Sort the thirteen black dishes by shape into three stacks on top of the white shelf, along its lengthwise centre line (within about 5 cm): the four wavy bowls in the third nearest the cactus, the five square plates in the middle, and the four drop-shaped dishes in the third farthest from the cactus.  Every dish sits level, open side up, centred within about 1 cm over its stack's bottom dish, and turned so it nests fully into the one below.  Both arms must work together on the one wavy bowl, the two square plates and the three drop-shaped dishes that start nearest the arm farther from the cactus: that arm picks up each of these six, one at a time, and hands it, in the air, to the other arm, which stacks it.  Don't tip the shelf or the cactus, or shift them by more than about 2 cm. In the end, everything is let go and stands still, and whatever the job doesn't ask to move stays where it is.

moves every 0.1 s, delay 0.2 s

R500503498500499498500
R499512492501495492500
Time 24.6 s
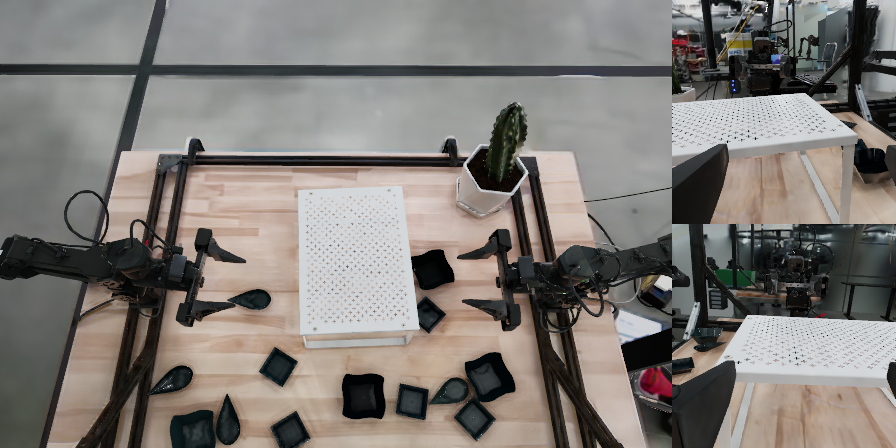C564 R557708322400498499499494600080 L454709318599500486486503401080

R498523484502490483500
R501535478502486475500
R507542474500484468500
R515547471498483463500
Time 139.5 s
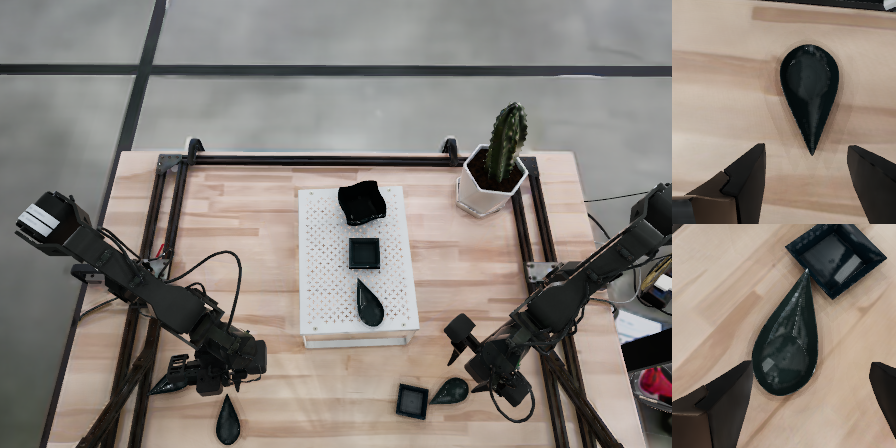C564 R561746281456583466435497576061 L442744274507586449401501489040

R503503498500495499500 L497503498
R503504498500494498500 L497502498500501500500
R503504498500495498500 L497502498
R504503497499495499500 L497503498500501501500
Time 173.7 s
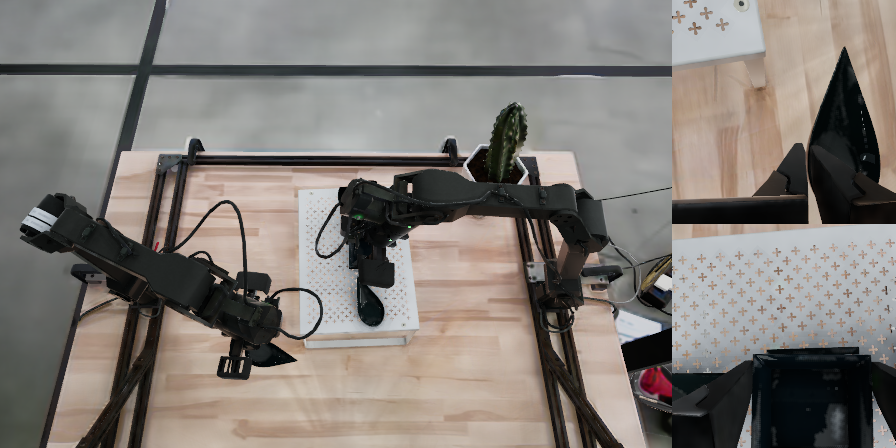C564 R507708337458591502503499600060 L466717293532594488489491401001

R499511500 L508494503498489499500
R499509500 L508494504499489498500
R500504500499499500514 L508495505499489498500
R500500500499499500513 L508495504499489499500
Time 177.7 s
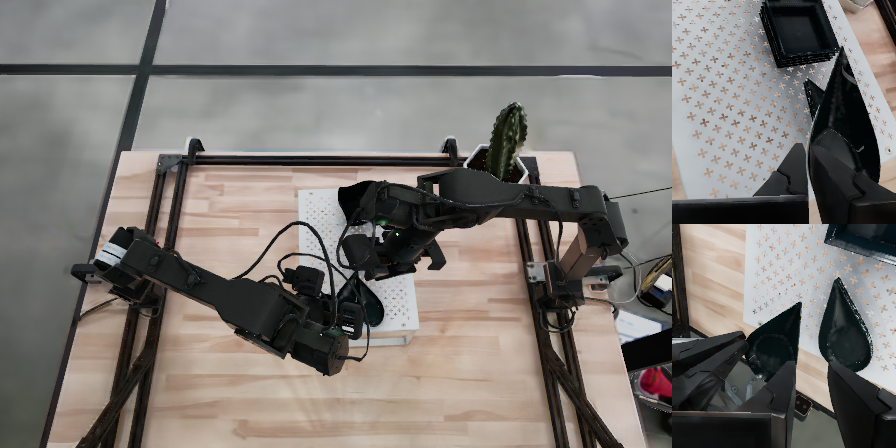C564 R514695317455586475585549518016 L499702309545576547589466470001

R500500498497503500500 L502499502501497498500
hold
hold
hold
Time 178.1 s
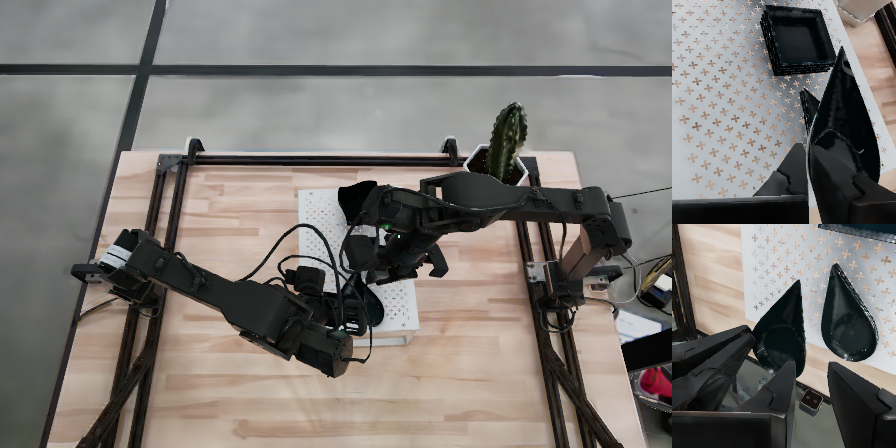C564 R514695315455585474586549511016 L501701310544574550590463475001

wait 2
R497503500500499500500
R495507500499497500500
R494510499499496500500
R494511499499497500500
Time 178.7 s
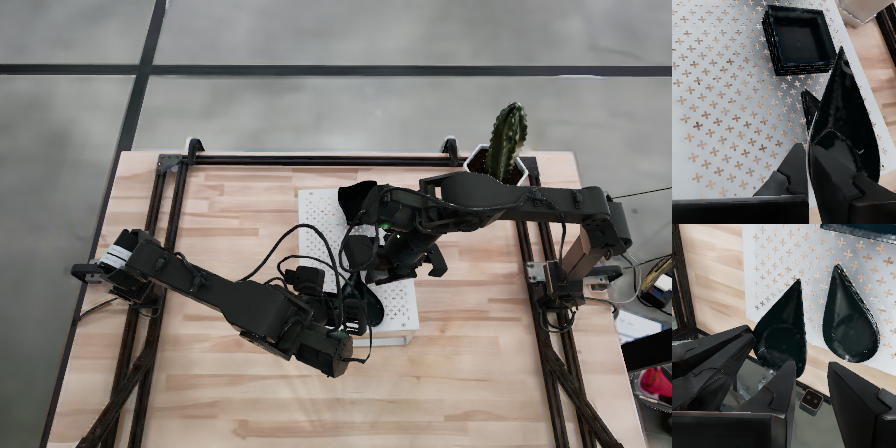C564 R514696315455585473586550512016 L500701310544574550590463475001

R494510497
R495510497
R496508497
R496507498
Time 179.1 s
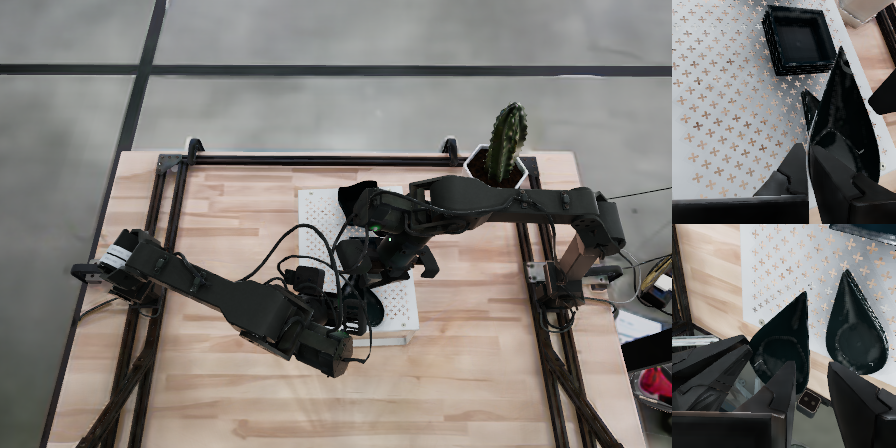C564 R511700314455585471585550515016 L500701310544574550590463475001

R498504499500499500484
R499502499500499500484
R500501500500500500495
hold
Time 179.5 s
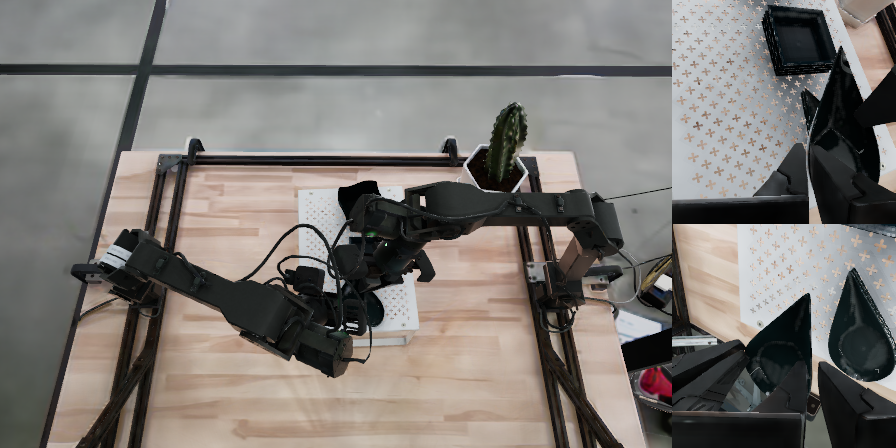C564 R510702313456585470585550515003 L500701310544574550590463475001

hold
hold
L500499499500500500514
L500499499500500500512
L499498498500501500509
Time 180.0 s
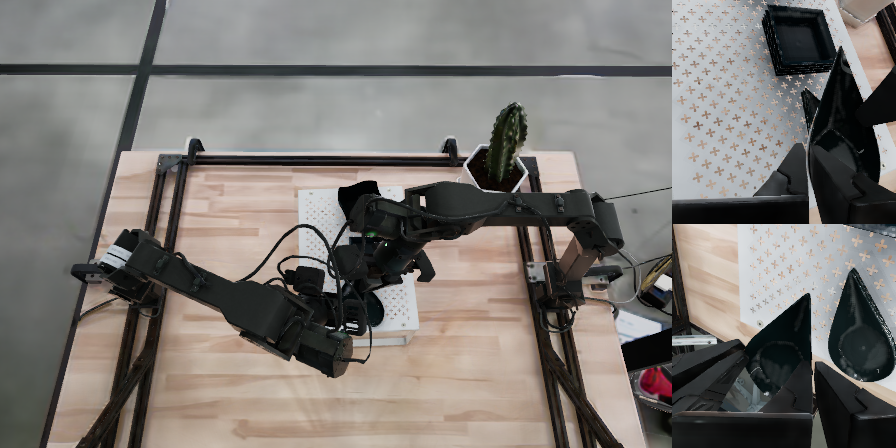C564 R510702313456584470585550515002 L500701310544574550590463475002

L499497499
R504502501500493500499 L496494496
R508507502501485500499 L494492494
R509509503502481500499 L493491494
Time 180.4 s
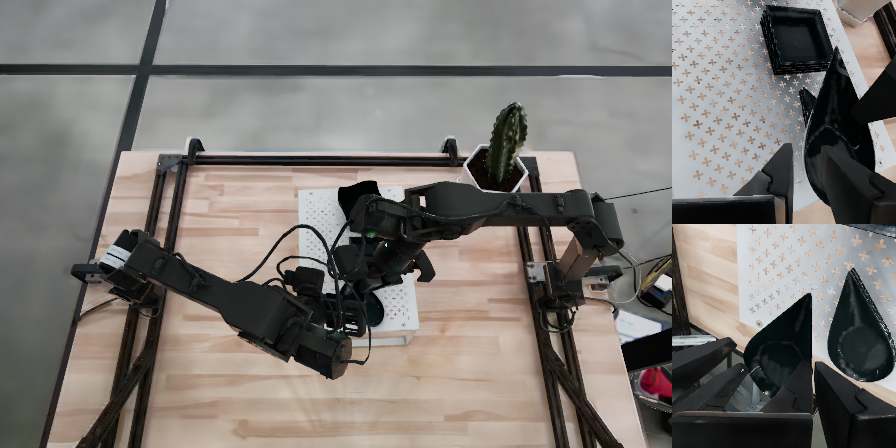C564 R511702314456585470585550516001 L500700310545574550589464474012

R510510502502481500499 L493490495
R509509502501481500499 L493490496499499500540
R509510502501481500499 L493490496499499500540
R507511502501482501499 L492491497500500500540
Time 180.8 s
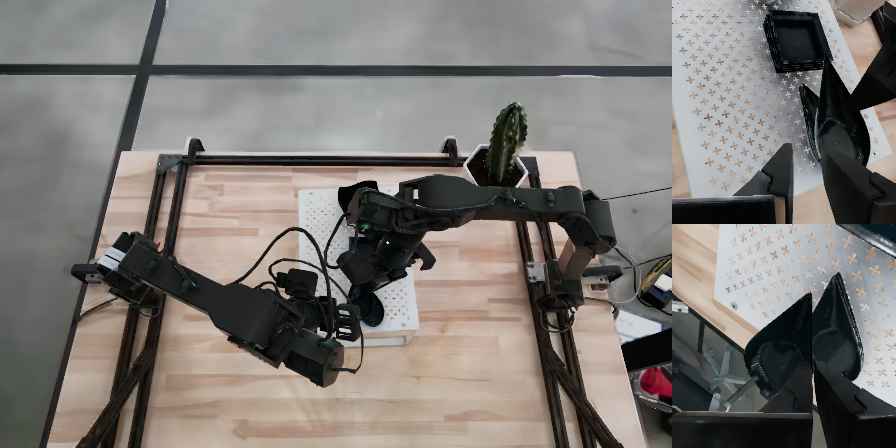C564 R514706315465585461579549537001 L497696307545574550589463474018

R505512502501482501499 L491492498500500501535
R503511501501485500499 L495495499500500500523
R501511500501487500499 L498498500500500500510
R500509500500494500499
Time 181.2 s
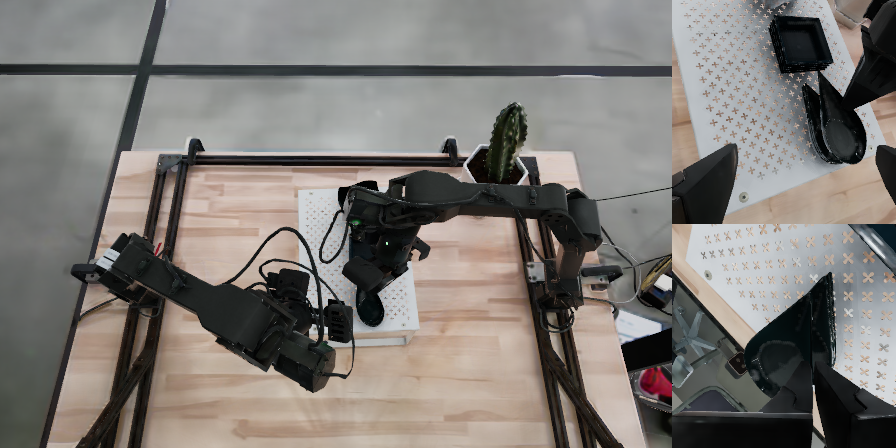C564 R517710315476585454566549556001 L494693306544575550590464474074

R500507500
R500504500500500500514
R500500500500500501512
R500496501500500501509
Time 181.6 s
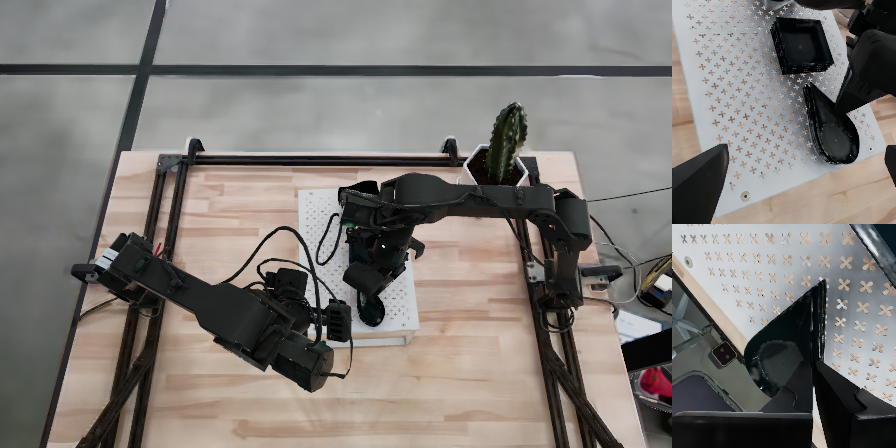C564 R517714315480585452562549561002 L494693306544575550590463475079

R500495501
R500492502
R501491502
R501492502
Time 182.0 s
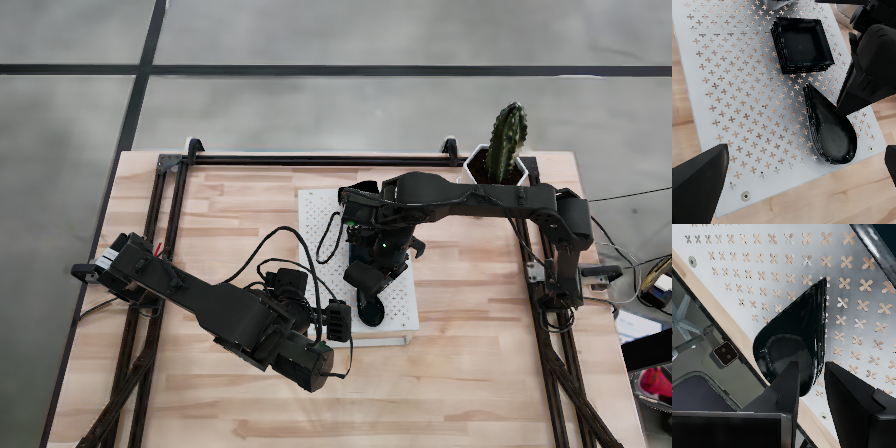C564 R517713315479585452562549561012 L494693306544575550590464475079

R501493501
R501493501
R501493501
R501494501
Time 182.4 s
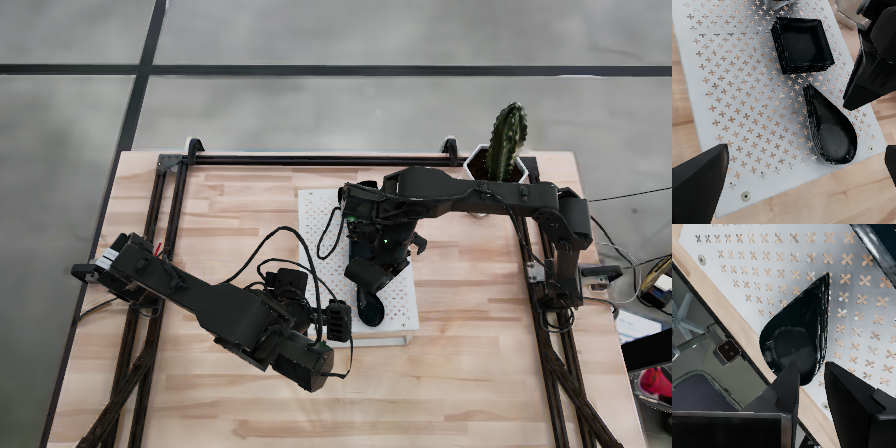C564 R518710316479585452562549561012 L494693306544575550590464475079

R501495501500500500540
R501495501500500500540
R502494501500500500540
R502495501500500500534
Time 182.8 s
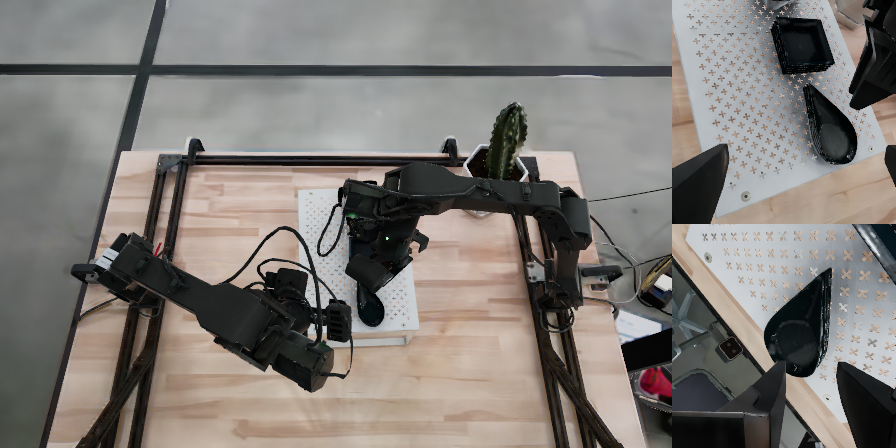C564 R518708316479585452562549561035 L494693306544575550590464475079

R502495501500500500522
R500496501500500500509
R501496501
R502496501
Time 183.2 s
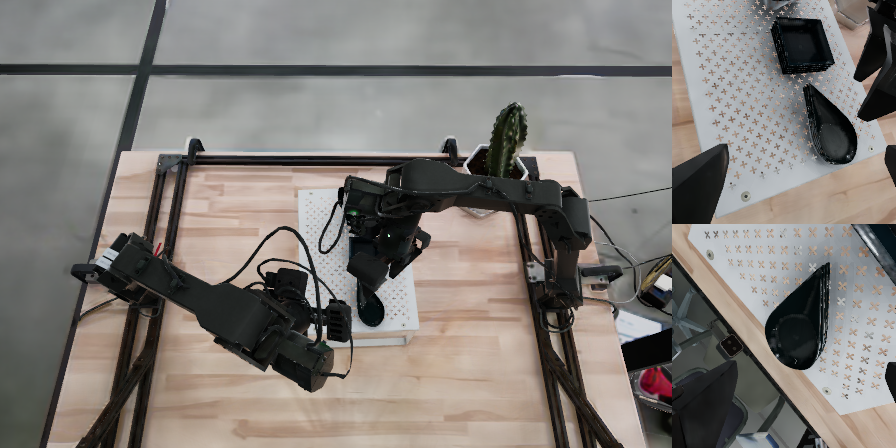C564 R519706317480585452562549561078 L494693306544575550590464475079

R503496501
R503495501
R503496501
R502496501
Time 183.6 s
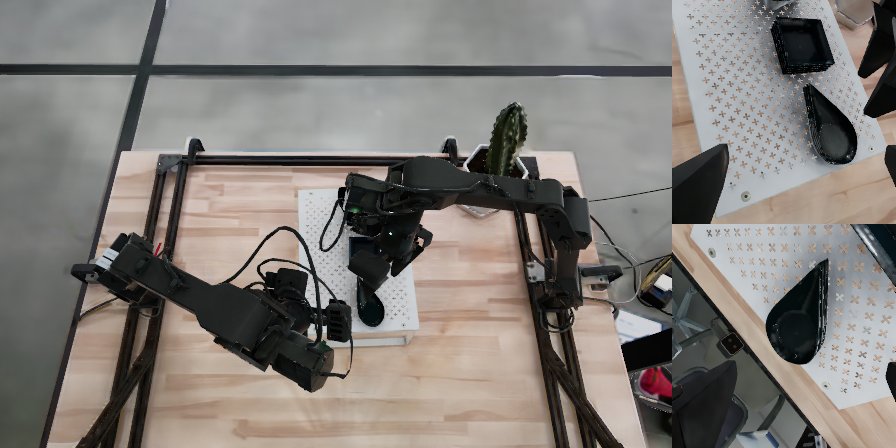C564 R519705317480585452562549561079 L494693306544575550590464475079

R501498500
hold
hold
hold
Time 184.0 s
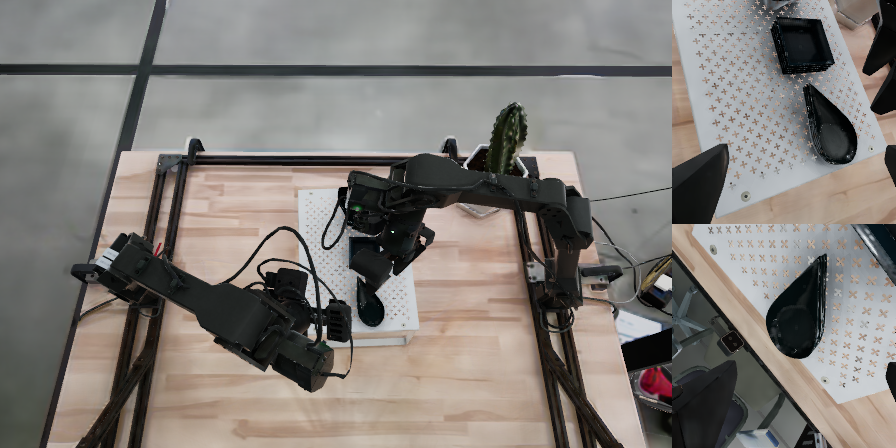C564 R520704317480585452562549561079 L494693306544575550590464475079

hold
hold
hold
hold
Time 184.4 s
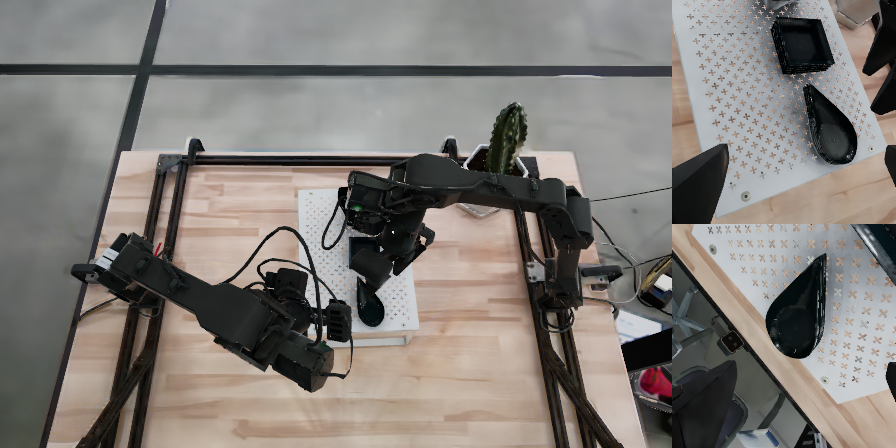C564 R520704317480585452562549561079 L494693306544575550590464475079

hold
hold
hold
hold
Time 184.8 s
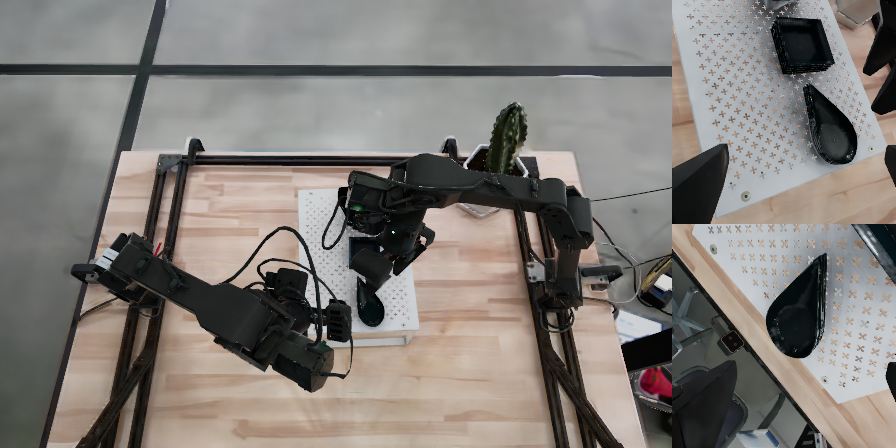C564 R520704317480585452562549561079 L494693306544575550590464475079

hold
hold
hold
hold
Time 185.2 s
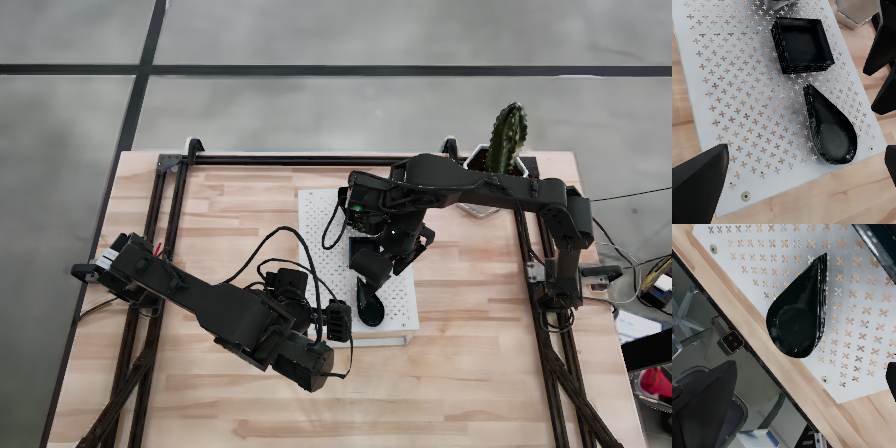C564 R520704317480585452562549561079 L494693306544575550590464475079

done
